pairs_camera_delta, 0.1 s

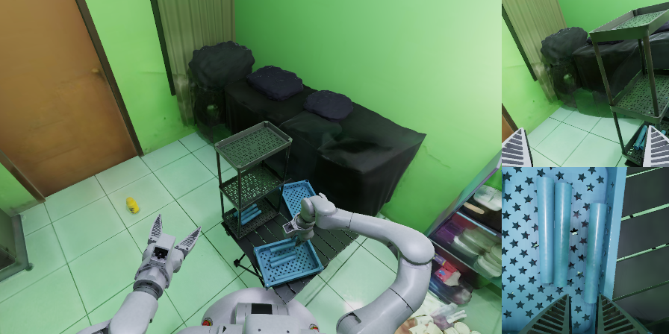R 208 350 1196, -7 63 77, -37 -74 57, 26. L -224 178 798, 5 -44 90, 94 32 10, 119. Camera 1187, 2 -70 -72

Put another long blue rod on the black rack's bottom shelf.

R: position x=+3 y=+2 z=-5 rotation rx=-1.3 ry=+0.5 rz=-0.1 grip=+2
